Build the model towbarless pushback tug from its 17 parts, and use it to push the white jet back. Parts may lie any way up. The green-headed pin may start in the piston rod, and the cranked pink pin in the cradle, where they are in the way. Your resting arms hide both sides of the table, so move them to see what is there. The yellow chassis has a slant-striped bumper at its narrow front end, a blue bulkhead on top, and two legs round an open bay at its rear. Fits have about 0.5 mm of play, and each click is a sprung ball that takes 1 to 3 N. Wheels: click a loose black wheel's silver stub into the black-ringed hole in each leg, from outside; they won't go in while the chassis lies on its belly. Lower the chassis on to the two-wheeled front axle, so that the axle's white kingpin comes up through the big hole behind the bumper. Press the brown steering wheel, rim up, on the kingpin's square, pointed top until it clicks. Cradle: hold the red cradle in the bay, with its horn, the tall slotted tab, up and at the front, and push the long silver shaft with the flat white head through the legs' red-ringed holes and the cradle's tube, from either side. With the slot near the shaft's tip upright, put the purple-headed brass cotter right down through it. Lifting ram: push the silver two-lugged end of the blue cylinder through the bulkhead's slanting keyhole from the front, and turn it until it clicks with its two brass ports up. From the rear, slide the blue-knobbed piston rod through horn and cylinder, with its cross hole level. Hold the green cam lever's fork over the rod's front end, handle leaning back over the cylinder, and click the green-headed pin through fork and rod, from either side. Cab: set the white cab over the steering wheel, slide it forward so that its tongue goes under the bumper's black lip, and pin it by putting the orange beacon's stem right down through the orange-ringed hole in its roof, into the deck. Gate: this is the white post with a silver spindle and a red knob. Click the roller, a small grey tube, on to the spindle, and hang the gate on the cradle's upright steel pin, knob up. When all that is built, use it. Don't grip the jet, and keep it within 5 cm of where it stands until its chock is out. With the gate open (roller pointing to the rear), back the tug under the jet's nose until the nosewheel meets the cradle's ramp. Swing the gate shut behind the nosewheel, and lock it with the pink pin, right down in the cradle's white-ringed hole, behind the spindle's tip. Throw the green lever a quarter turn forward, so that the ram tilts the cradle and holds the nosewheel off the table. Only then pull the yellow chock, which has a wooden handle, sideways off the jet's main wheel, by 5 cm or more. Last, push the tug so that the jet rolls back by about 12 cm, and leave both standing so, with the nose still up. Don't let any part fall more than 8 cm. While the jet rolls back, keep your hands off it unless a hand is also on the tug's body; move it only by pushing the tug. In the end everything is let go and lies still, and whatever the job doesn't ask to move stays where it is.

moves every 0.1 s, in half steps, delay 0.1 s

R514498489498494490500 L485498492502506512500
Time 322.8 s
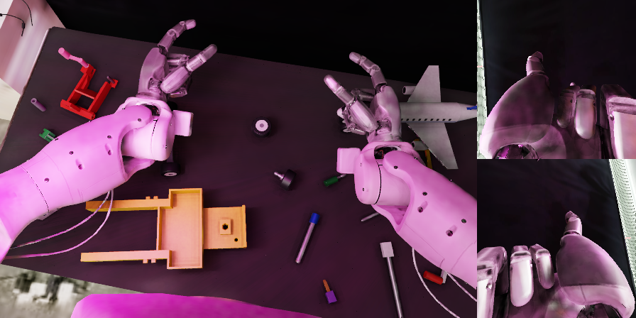C572 R546648338423496564444455430094e599610225 L483647356588490546464546581095e403614258

R529494479498488478500 L469494487504512522500
R551490465498482464500 L442490481504518538500
R565488455494476454500 L429488473506524548500
R573486451494474450500 L418484473507526552500
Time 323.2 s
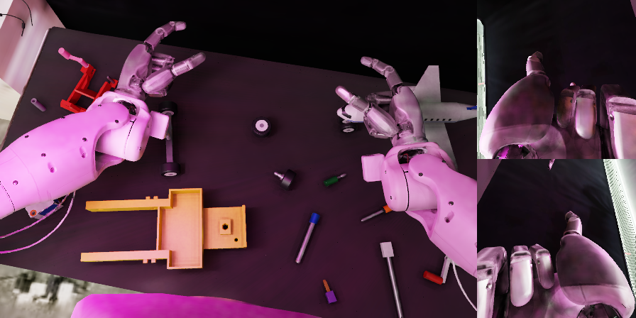C572 R556646329416522550445469422094e606600218 L472646350594517530466531589095e392603255

R573484451496474450500 L422484470507526552500
R571486454496474450500 L422484472509526551500
R571486454496474450500 L422486472509526551500
R571486452496474450500 L422484470507524552500
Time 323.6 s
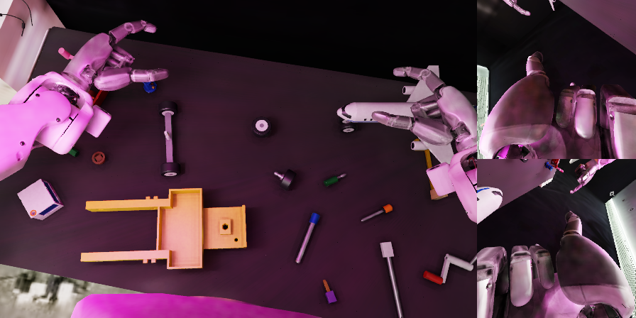C572 R571643319423555531454486412094e612590208 L456643343584552513477514596095e381590248

R569486452496476450500 L424484470506524550500
R569486452496476450500 L424484472506526550500
R569484452496474450500 L424484472507526552500
R569484452494474452500 L424484470509526551500
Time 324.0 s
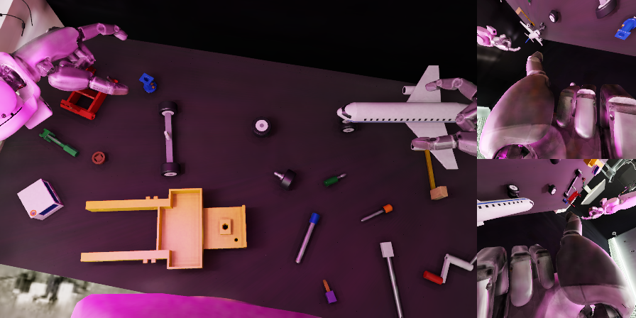C572 R586641308445582515469497405094e614585199 L440641336559580501493503600095e375583240

R569486450494474452500 L426486470509526551500
R569486452496474450500 L426484470506526550500
R567486452496474450500 L426484470506526550500
R565486453496474452500 L430486471506526550500
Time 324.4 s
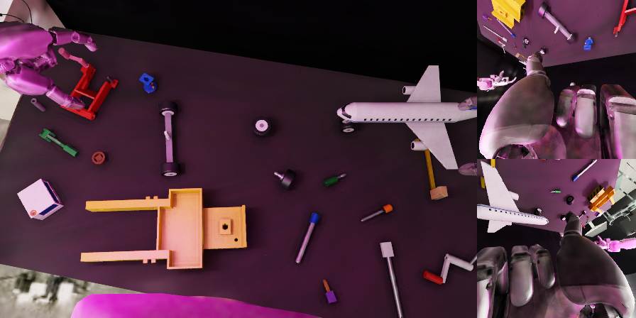C572 R598638299474596505487501401094e615583193 L426639330529596498511499599095e372580234

R563486453496476454500 L432486471506524548500
R545490466496482466500 L450488478506518536500
R529492479497488480500 L467492485504512522500
R514496489498494490500 L485496492502506510500
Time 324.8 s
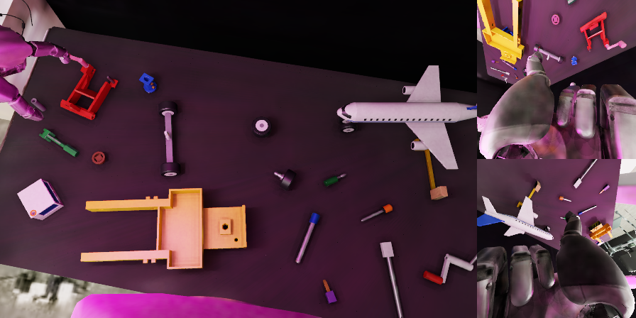C572 R608636291499600500501500400094e615583189 L415638325501600499525501597095e370580229

R504500497 L496498499
hold
hold
R475508496500494500491
R450514492500486500491
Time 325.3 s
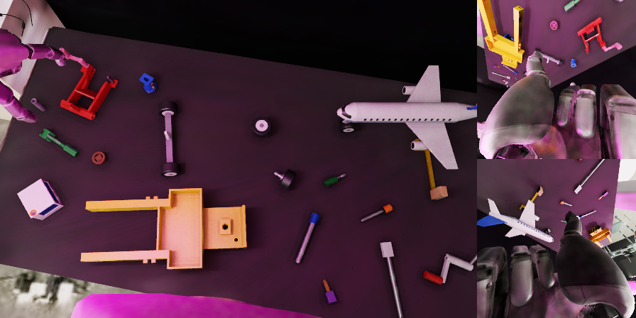C572 R606637291500600500504500400089e615583188 L414638325500600499526501597095e370580228

R417524488502476500486
R392530486502470498490
R384532485502468498489
R382532485502468500494
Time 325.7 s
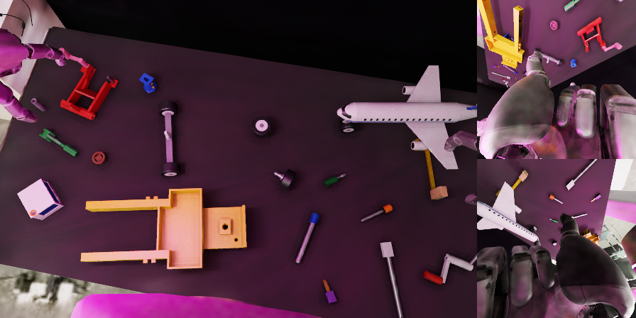C572 R585643288501600502524501403071e615583190 L414638325500600499526500597095e370580228

R384534485502468500491
R384534485502468498494
R382534485502468498492
R380534486502468500495
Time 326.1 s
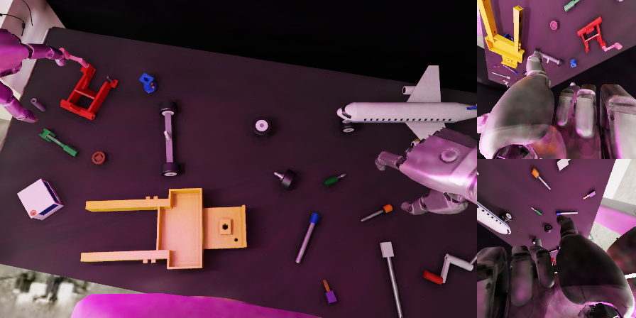C572 R560650285501600503546502411058e614583199 L414638325500600499526500597095e370580228

R382532485502468500492
R382532483502468498495
R382534483500468498492
R380534484500466500494
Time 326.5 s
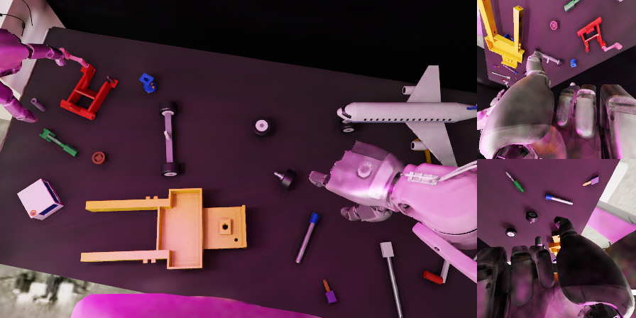C572 R535657282501600505566503425046e609583215 L414638325500600499526500597095e370580228

R382532485502466500493
R380532484502468500495
R380534484502468498492
R380534484502466498495
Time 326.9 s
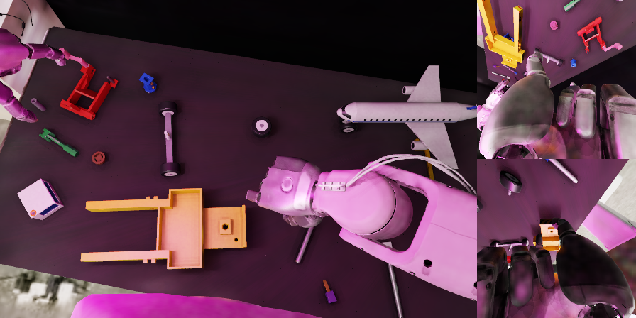C572 R506665278501600506584503446033e596586236 L414638325500600499526500597095e370580228

R380532484502466500495
R379532482502468500500
R379532482502468500500
R379532482502466500500
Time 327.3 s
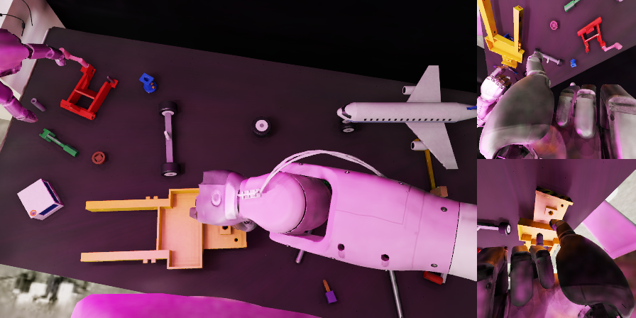C572 R484671275500600508593503464029e578590249 L414638325500600499526500597095e370580228

R382532483502468498500
R386530483502470498500
R412522484500476500500
R441514488500484500500
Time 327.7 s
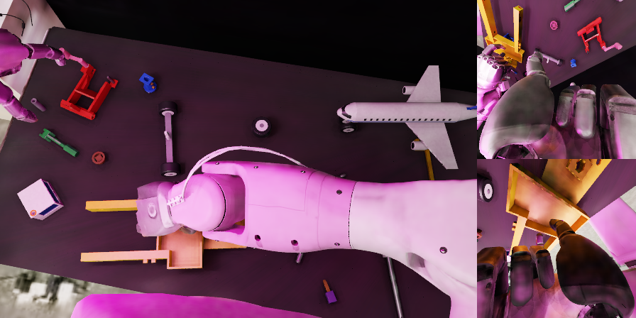C572 R461677272499600509599502485029e559594257 L414638325500600499526500597095e370580228

R473508496500492500500
R493502497
hold
hold
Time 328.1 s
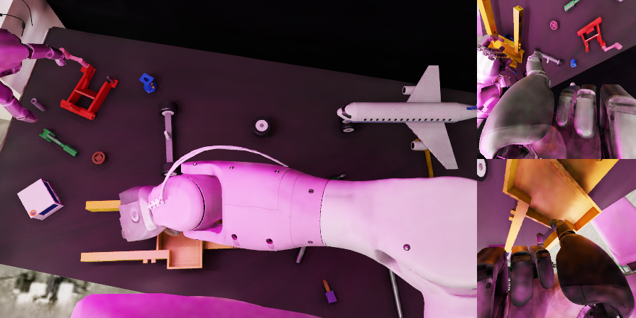C572 R458678271499600509599502488029e553596258 L414638325500600499526500597095e370580228

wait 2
R500512498
R500522498
R500530498502500498495
R500536498502500498495
R499528496500500500495e499530494
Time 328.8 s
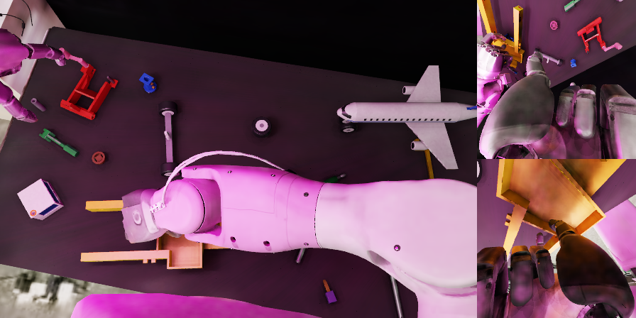C572 R458684271500600510599501488024e552599257 L414638325500600499526500597095e370580228

R500518498e503528493
R502510498500500500488
R499502496500500500489
R500500498500500500488
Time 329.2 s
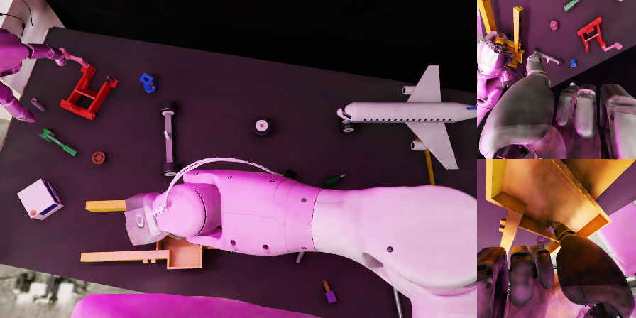C572 R458686271499600510599502488007e552602257 L414638325500600499526500597095e370580228

R500500500500500500494
hold
hold
hold
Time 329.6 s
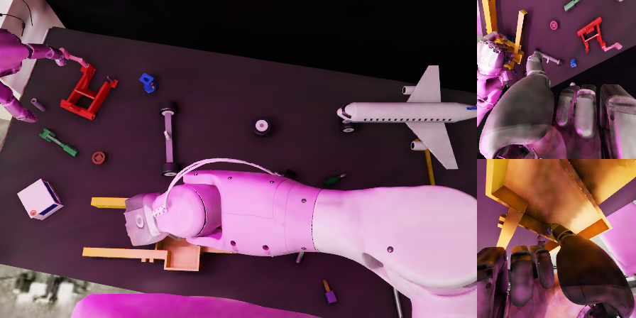C572 R458686271500600510599502488002e552601257 L414638325500600499526500597095e370580228

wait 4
R500482500
R500464500
R500476500
R500494500
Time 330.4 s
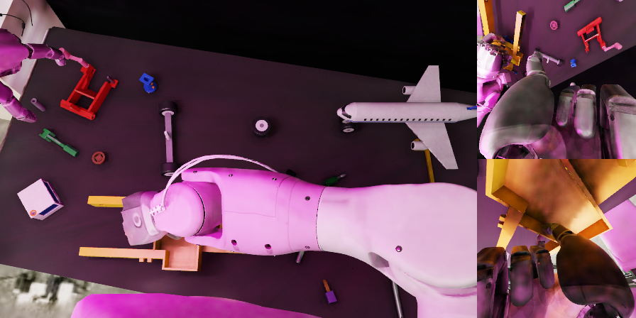C572 R458681271499600510599502488002e553600257 L414638325500600499526500597095e370580228

hold
hold
R505492505493508505500
R508484509488514512500
R511482514483522519500
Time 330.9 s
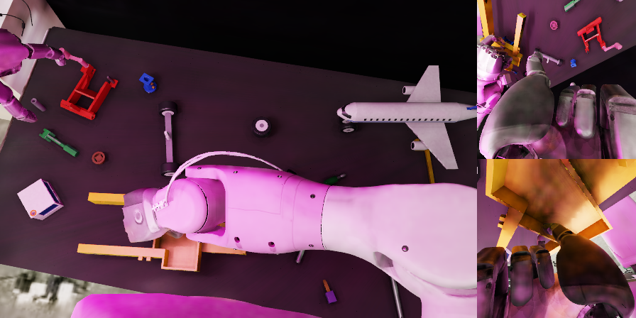C572 R459680271495600505598505483002e557601256 L414638325500600499526500597095e370580229

R513480520478530526500
R516482522476534528500 L507506495491492495496
R516484522476532528500 L516512489484484489500
R515486520476532528500 L525522480474476478493
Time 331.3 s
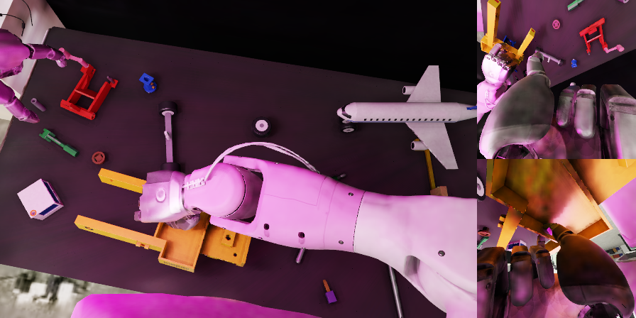C572 R462675276475596491589520459002e567606251 L416639324505600494520505598091e370580229

R518488521476532528500 L530530473467468471495
R515490520476532528500 L532532472465464471495
R516492522476532526500 L534532472465466471500
R515492520476532526500 L532532472465466471500
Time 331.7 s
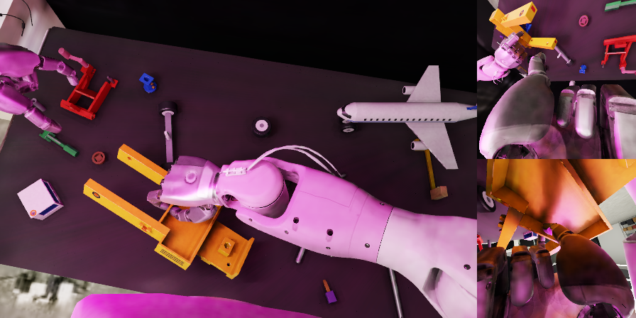C572 R465673280452586484571527435002e575614245 L423644318531591474499528596083e371580231

R516492522476532528500 L532532472465466471500
R515494520476532528500 L532532472465466471494
R515494520476532528500 L532534472465464471494
R515496520476532528500 L532534472465466471500
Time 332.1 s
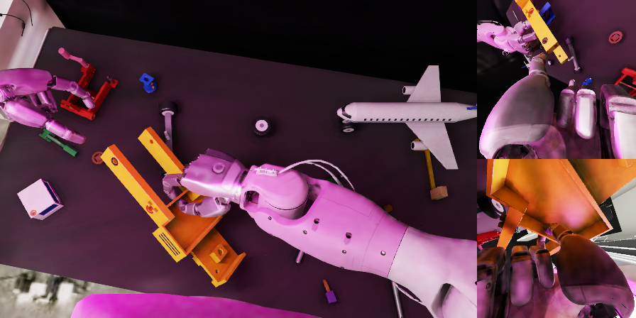C572 R468671285431571483547526416002e579621238 L430650313559572464484554583076e371582232

R516498522474532529500 L532534470465466471500
R515498520474532529500 L530534473465466471495
R515498520476532528500 L530534471463466472495
R515500520476532526500 L532534470463466472500
